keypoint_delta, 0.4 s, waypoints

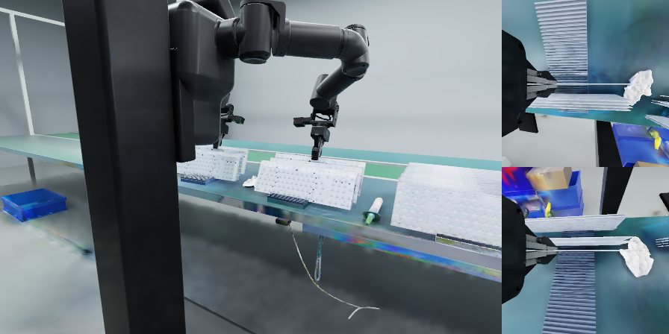R 263 189 1062, -23 92 -33, 51 40 76, 3. L -176 188 1364, -18 92 -34, -43 -39 -82, 3. Camera 321, 0 21 98, 100 0 0

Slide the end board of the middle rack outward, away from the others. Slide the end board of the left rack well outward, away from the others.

R501500504502501503497498496 L504500507501502503497499495
